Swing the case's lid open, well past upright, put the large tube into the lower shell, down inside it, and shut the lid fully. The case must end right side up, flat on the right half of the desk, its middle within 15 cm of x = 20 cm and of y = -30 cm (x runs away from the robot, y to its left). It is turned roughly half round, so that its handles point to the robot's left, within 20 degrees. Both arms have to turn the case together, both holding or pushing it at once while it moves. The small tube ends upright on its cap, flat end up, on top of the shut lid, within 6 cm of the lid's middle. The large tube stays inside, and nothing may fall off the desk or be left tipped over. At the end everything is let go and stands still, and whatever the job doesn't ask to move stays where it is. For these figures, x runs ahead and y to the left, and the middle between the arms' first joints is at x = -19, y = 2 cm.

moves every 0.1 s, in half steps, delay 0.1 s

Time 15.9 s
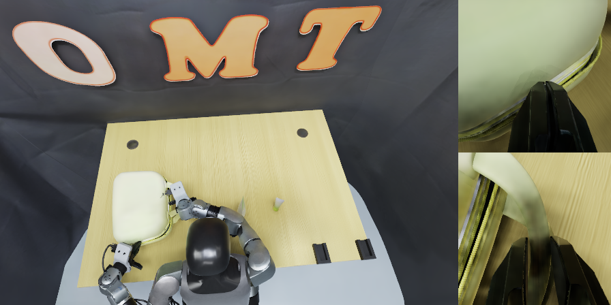C560 R451766356472570566592499540014e507728315 L419760306531547582593500464000e437740235

R531500516 L530502520504510501500
R533500517 L529502522504508501500
R533500517498504499490 L529502522504508501500
R533500517 L530502520504508501500
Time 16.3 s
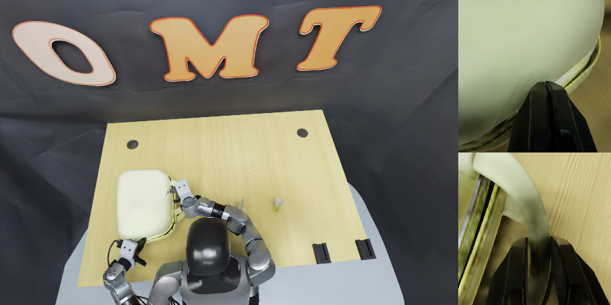C560 R456766359473569566592499539014e511729317 L423760309535546581591503459000e437741236

R533500515498504501490 L530502520504508501500
R529500514 L528502520504508501500
R529500514498504501490 L528502520502508501500
R529500514 L530502520504508501500
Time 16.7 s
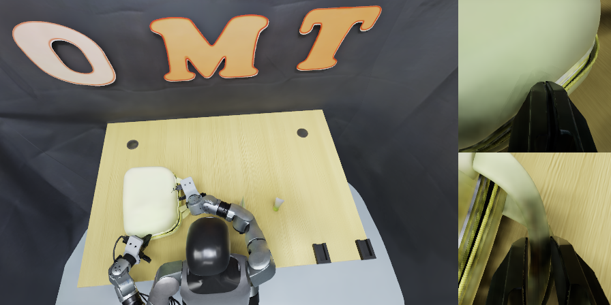C560 R461766361473569567592499538014e516730318 L428760312539545581589505455000e436743237

R531500516498504499490 L530500520504508501500
R531502516 L531500523504510501500
R529502514 L528500520504508501500
R531500515498504501490 L528502520504508501500
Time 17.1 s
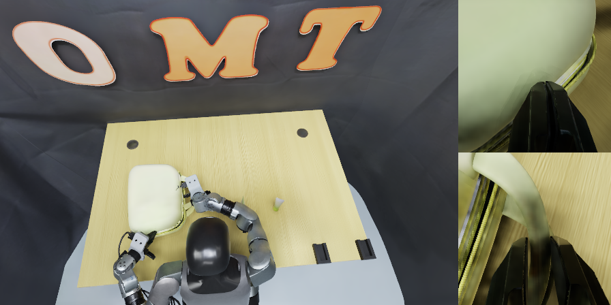C560 R466766364474570567593499537014e519730319 L432760315542544579587507450000e436744239

R531500515 L528502520504508501500
R533502515498504501490 L531502523504508501500
R533502515e519508499 L531500523504510501500
R529502514498504499490 L528500520504508501500
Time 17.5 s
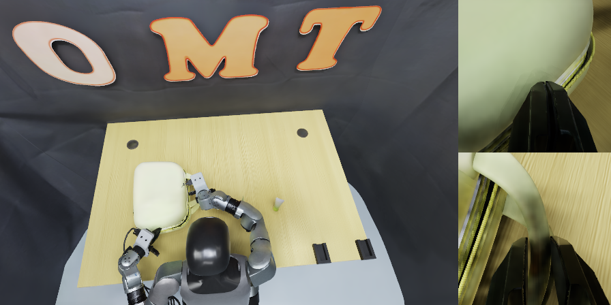C560 R471766366475570567594499535014e523730319 L437760318545543578584509446000e435745241

R529502514 L528500520504508501500
R531502515 L528500520504506501500
R531502515498504499490 L528500520504508501500
R528502512 L524500517504506501500
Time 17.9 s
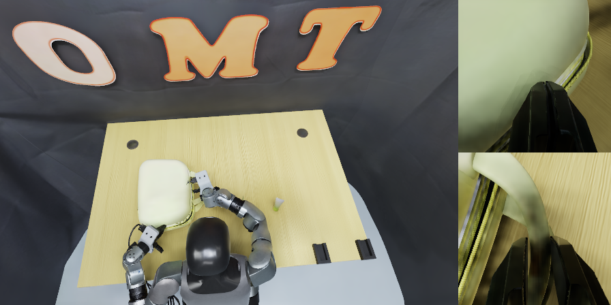C560 R476766368476570567594499534014e526730319 L441760321548542577581511443000e434746243

R526502511 L523500516504506501500
R524502511 L521500516504506501500
R520502510 L517500513
R519502507500504500490 L515500512
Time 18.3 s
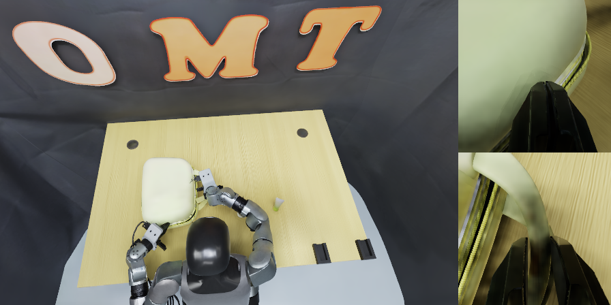C560 R479766370477570568594499533014e528730319 L444760323550541576579513440000e433747244

R519502507 L515498512504504501500
R519502507 L515498512e490496508
R520502510 L515498512e488496507
R518502509 L515498512504504499500
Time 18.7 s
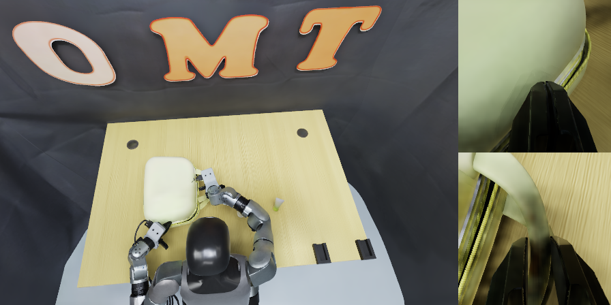C560 R481766371477570568595499532014e529730319 L446761324551542575578515439000e433747245

R517502507 L514498510
R515502506 L512498509
R517502507 L511498511
R517502507 L511498511502502501500
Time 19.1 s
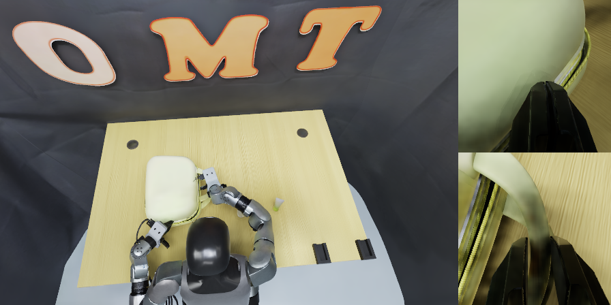C560 R483766372477570568595499532014e531730319 L447761325552542575577515438000e432747246

R517502507 L511498511
R515502506 L512498509504502501500
R515502506498502499490 L512496509
R515502506 L512496509504504501500
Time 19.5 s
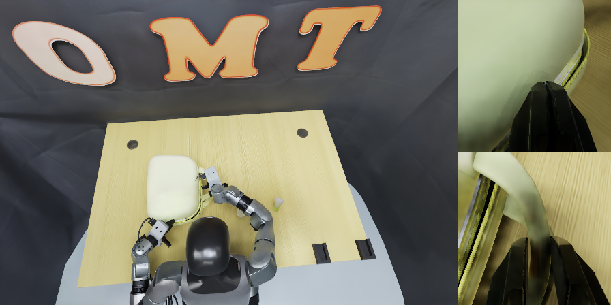C560 R484766373478570568595499532014e532730319 L449761326552541574577515438000e431747247

R515502506 L511496511e490498508
R515502506 L511496511
R515502506 L510498511
R512502503 L506498508
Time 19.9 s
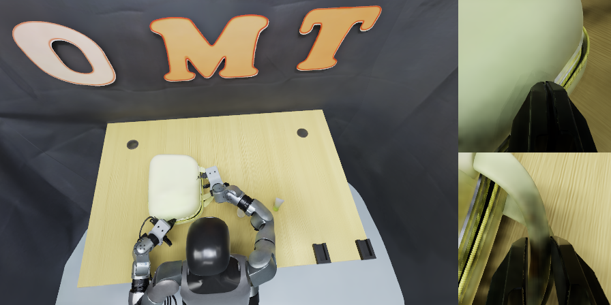C560 R486766373478570568595499532014e532729319 L450761327553542574575517436000e430746247

R510502503 L504498507
R508504502 L503498505
R508504502 L503498505
R508502502 L503498505
R508502502 L503498505
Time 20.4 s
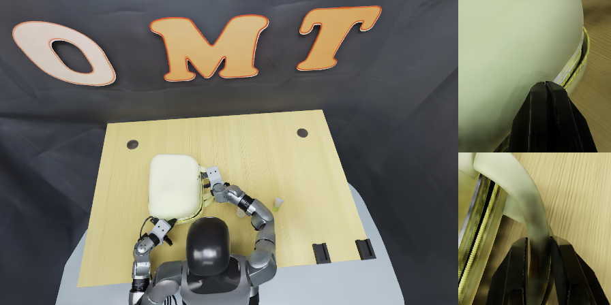C560 R486766374478570568595499532014e533729319 L451761327553541574575517436000e430747248

R506502500 L501498504
R504502499
hold
hold
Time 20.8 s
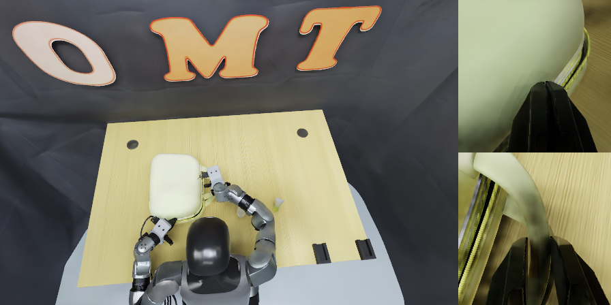C560 R487766374478570568595499531014e533729319 L451761328553541574575517437000e430747248

hold
R500502500500502500540
R500502500500502500540
R499498502499502502540
R497494503501502502539
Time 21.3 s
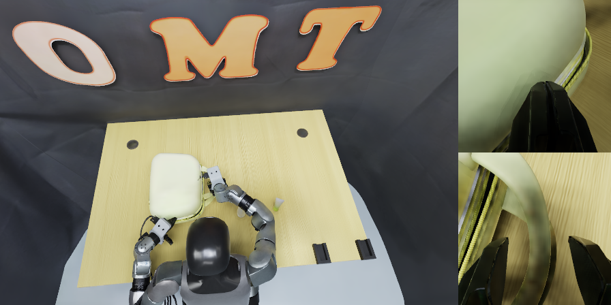C560 R487767373479571567595498532050e533730319 L450761328553541575576517437000e430747248

R497496503501502502525
R497496503501500502510
R498496501
hold
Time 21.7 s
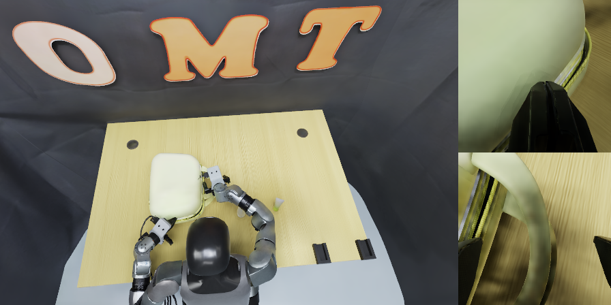C560 R487766374479570568595499531081e533730319 L451761328553541575576517437000e430747248

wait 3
R503482488505496503500
R507464475511494507500
R510442461518488517500
R512428454522484525500
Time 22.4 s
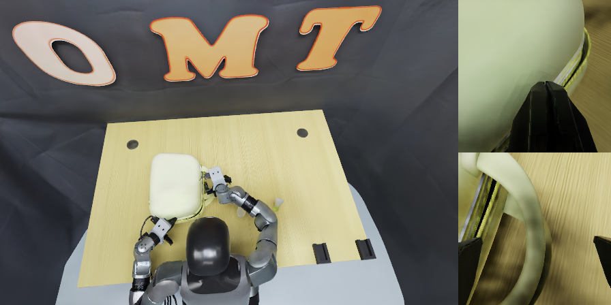C560 R489763372475567570594501533081e538730318 L451761328553541574576517437000e430747248

R521420460527482530500
R522420464528482534500
R529426468531482533500
R531426469533484532500
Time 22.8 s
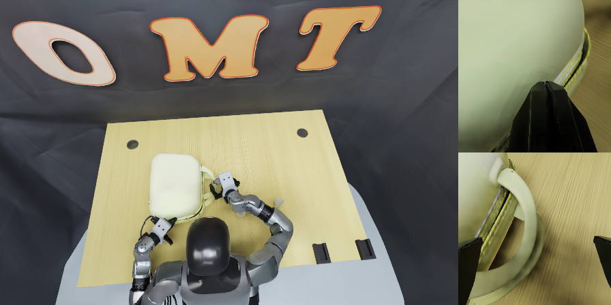C560 R494752365459551576590510542081e551732310 L451761328553541574576517437000e430747248

R536428466535486530500
R541430463537486531500
R546434460539488531500
R549436457540488529500
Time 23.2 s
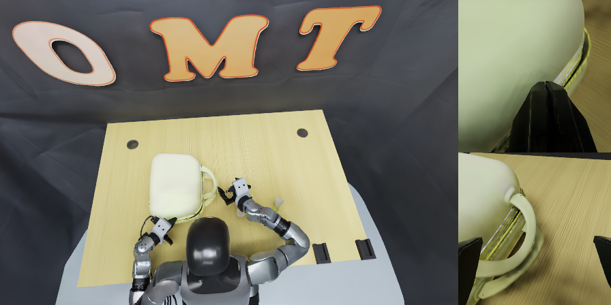C560 R502743359446529579584518551081e563732297 L451761328553541574576517437000e430747248

R531450471530492520500
R534462466531494515500
R543478456532496513500
R550488453529498508500
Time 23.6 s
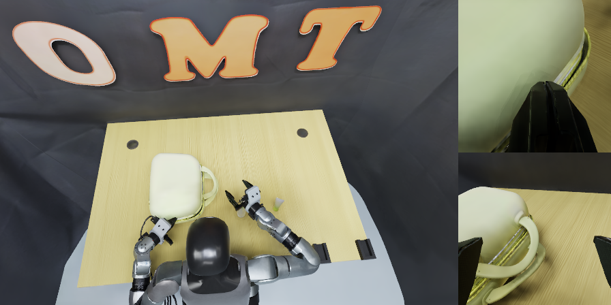C560 R510737353441509580580520557081e569731282 L451761328553541574576517437000e430747248

R544484450530498504500
R544494443529496501500
R549504439525498498500
R545518441520500495500
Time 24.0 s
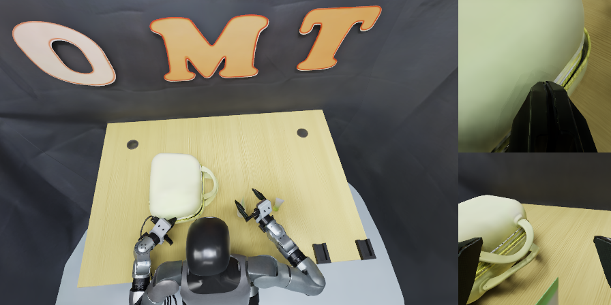C560 R518737344440495580579514560081e569731267 L451761328553541574576517437000e430747248

R538534442515502491500
R533546445508504492500
R523562452504504491500
R513576460500504492500
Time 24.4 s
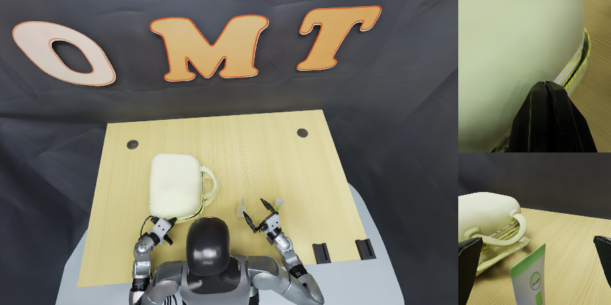C560 R526741335442489581581505559081e566732256 L451761328553541574576517437000e430747248

R507586465496504493500
R501592471491506494500
R498594477487506493500
R495590480487506493500
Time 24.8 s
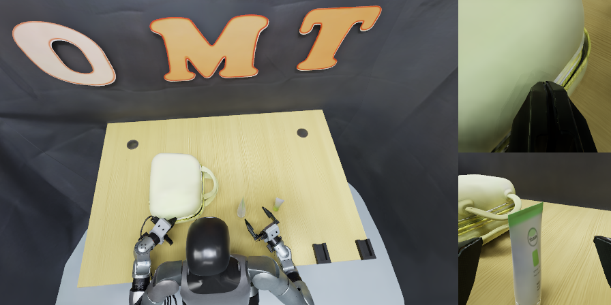C560 R528754332445490583583501555081e560738252 L451761328553541574576517437000e430747248

R495566480489504495500
R493558481488502497500
R491552485490502497500
R491552487490502497500
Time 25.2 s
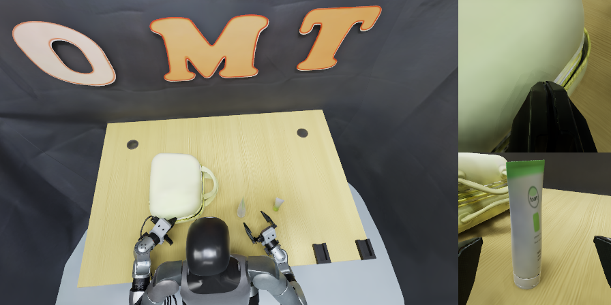C560 R527764331448494585585500552081e556742253 L451761328553541574576517437000e430747248

R491544485490502497500
R492538483490502499500
R492534483492502500500
R492530483492500500500
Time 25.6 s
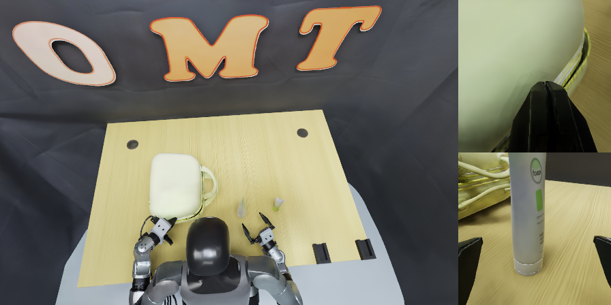C560 R526770331449497586586500551081e554745254 L451761328553541574576517437000e430747248

R492528483492500500500
R492526483492500500500
R491526485494502500500
R493524486494500500500
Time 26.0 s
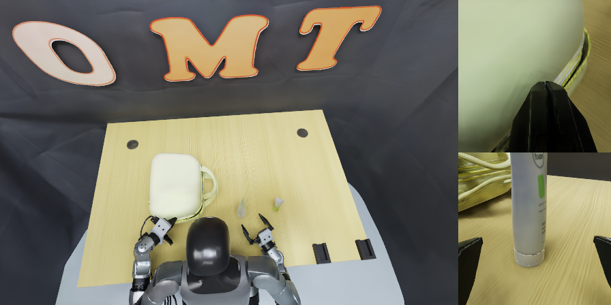C560 R526773331450498586586500550081e553746255 L451761328553541574576517437000e430747248

R494518484494500500500
R494514482493498502500
R492510483493498502500
R494510484493498502500
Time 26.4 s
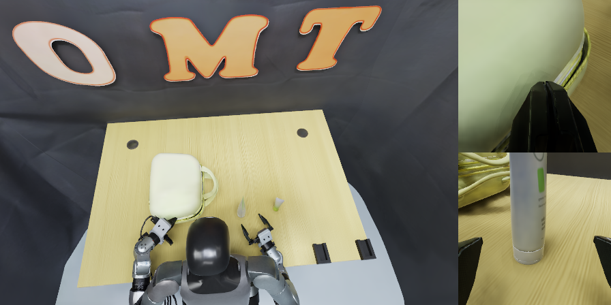C560 R526774332450499587587500550081e552747255 L451761328553541574576517437000e430747248

R494512484494498500500
R495508488
R496504493
R499502496
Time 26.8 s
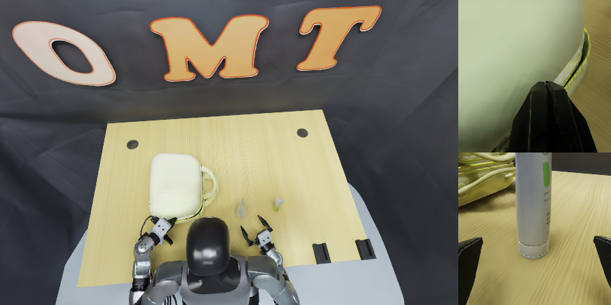C560 R525775330449500586586501551081e552747255 L451761328553541574576517437000e430747248

hold
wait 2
R490502516
R479502534500498500500
R471502546
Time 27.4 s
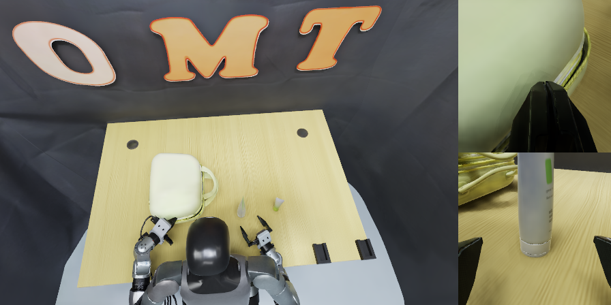C560 R524775331449501586586501551081e552747255 L451761328553541574576517437000e430747248

R470502542
R478502529
R481502526
R483500524499498502500
